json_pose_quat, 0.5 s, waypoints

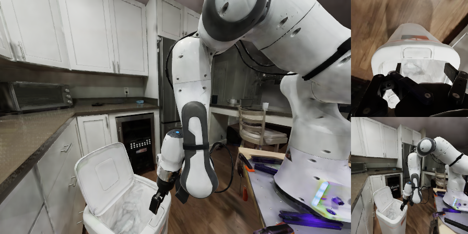R 469 90 -259, 22 -1 -98, 6 100 1, 88. Camera 272 429 213, 36 -91 -22, -93 -37 1
{"arm": {"position": [0.469, 0.090, -0.259], "rotation": [0.110, 0.030, 0.994, 0.000], "gripper": 0.088}}

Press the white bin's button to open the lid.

{"arm": {"position": [0.465, 0.089, -0.254], "rotation": [0.103, 0.034, 0.994, -0.002]}}
